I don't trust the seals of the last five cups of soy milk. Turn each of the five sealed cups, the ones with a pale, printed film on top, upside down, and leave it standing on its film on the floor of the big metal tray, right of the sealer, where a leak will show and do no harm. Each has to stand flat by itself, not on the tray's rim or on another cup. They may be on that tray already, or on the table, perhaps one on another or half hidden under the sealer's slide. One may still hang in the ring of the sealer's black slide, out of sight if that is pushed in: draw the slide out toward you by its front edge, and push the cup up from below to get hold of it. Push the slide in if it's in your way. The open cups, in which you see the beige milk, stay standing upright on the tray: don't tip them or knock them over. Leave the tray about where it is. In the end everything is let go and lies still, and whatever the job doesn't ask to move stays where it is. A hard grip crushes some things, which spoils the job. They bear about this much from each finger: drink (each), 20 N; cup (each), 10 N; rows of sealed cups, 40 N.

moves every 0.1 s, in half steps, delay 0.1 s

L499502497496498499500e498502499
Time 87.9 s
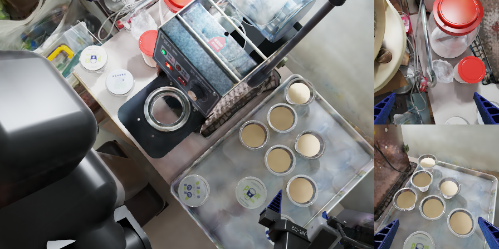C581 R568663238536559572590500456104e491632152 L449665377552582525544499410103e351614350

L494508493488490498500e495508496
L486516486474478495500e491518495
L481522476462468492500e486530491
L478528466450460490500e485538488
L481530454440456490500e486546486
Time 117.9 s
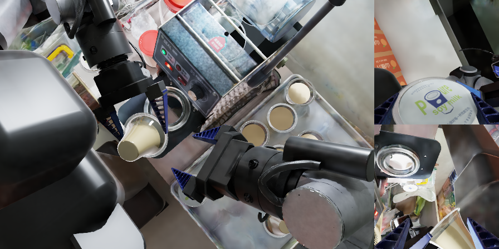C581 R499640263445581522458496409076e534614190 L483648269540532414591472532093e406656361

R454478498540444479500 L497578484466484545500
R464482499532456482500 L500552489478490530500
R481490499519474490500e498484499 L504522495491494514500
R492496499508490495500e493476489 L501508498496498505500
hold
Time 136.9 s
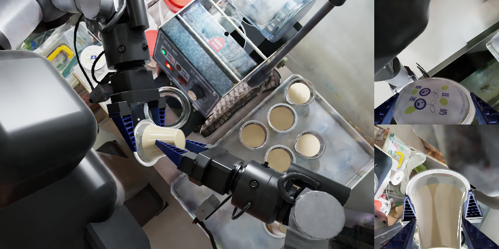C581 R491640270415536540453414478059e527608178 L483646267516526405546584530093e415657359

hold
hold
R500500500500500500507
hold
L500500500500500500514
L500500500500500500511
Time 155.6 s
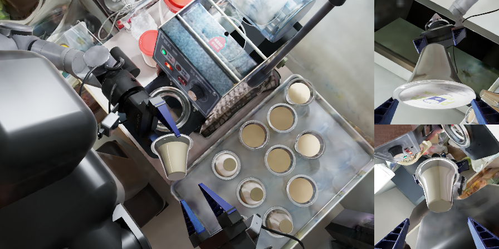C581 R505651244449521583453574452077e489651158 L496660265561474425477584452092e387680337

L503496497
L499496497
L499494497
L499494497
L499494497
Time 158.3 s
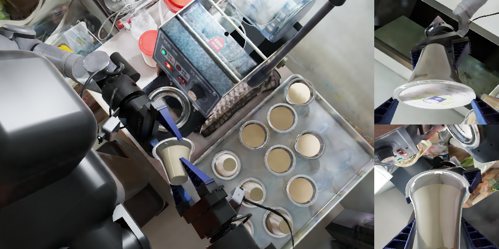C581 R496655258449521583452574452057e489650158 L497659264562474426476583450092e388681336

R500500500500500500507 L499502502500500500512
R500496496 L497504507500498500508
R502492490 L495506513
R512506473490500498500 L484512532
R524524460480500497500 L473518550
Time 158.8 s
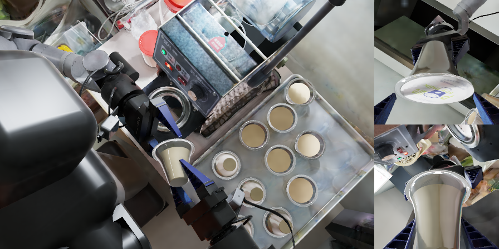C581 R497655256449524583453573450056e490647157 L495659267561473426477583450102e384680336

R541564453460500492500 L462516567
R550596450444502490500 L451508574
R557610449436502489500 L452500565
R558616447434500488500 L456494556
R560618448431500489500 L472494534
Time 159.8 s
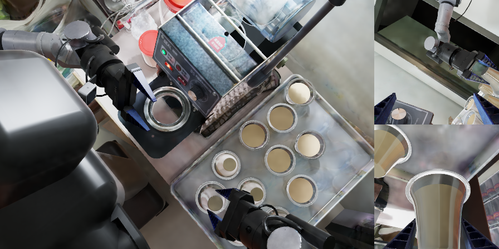C581 R522704233460589522460505409056e518620167 L482660285562473426476583450102e370674337

R513588488486500497500
R502582494494500500500
R500564500
R500540500
R500518500
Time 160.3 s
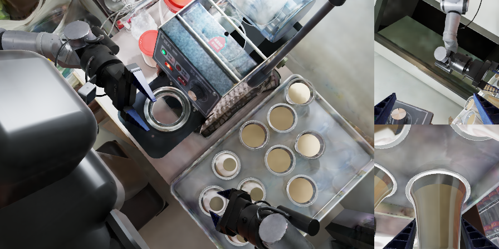C581 R523722231462591518459500409056e521630170 L482660285562473426476583450102e370674337

R504504500
hold
hold
hold
R501508498
R501514498
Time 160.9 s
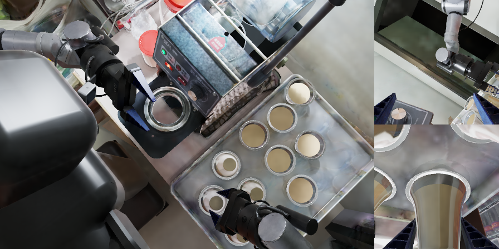C581 R524723231462591518459501409056e521632171 L482660285562473426476583450102e370674337

R499524497
R501530498
R501528498
R503522499
R500510500500500500522
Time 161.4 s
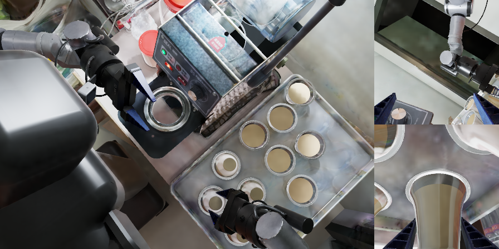C581 R524729231462591517459500409056e520635171 L482660285562473426476583450102e370674337

R500500500500500500522
R500478500500500500513
R500456500
R502428501
R499412497
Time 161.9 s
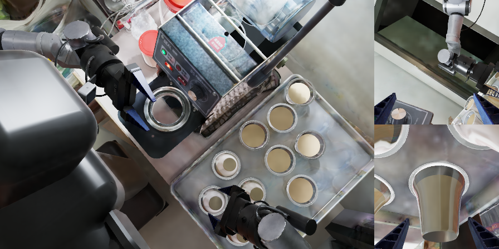C581 R524721231462591518459500409077e521629171 L482660285562473426476583450102e370674337

R501410498
R498418499
R500442500
R501464498e497470501
R498484499e496494499
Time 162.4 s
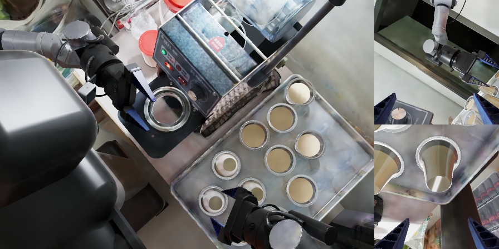C581 R524703231462591518459501409077e521614170 L482660285562473426476583450102e370674337

R498494499
hold
hold
hold
hold
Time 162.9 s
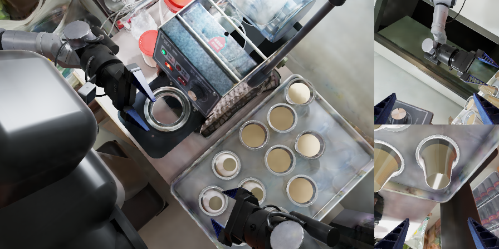C581 R524703231462591518459501409077e520613170 L482660285562473426476583450102e370674337

hold
hold
hold
hold
hold
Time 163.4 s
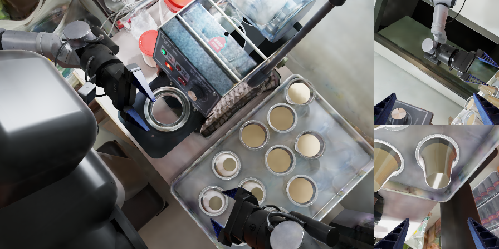C581 R524703231462591518459500409077e520613170 L482660285562473426476583450102e370674337

hold
hold
hold
hold
hold
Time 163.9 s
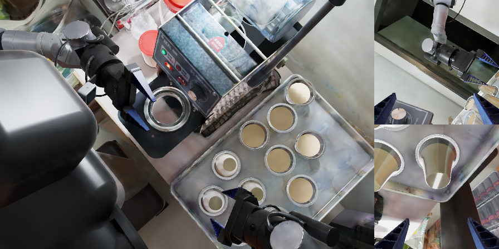C581 R524703231462591518459500409077e520613170 L482660285562473426476583450102e370674337

done
